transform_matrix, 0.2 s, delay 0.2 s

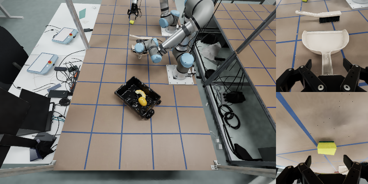R 516 -528 52, 17 69 -71, -97 25 0, 88. L 406 162 100, -7 -63 -77, -99 11 0, 87. Camera 453 1132 999, -3 -48 -87, -100 -1 3
right matrix: -0.178 -0.968 0.175 0.516 -0.682 0.250 0.687 -0.528 -0.709 0.003 -0.705 0.052; gripper: 0.088
left matrix: -0.086 -0.994 -0.075 0.406 -0.769 0.113 -0.629 0.162 0.634 0.004 -0.774 0.100; gripper: 0.087

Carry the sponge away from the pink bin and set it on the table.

right matrix: -0.178 -0.969 0.174 0.515 -0.684 0.249 0.685 -0.531 -0.707 0.003 -0.707 0.088
left matrix: -0.088 -0.993 -0.072 0.407 -0.770 0.114 -0.628 0.164 0.632 0.001 -0.775 0.138
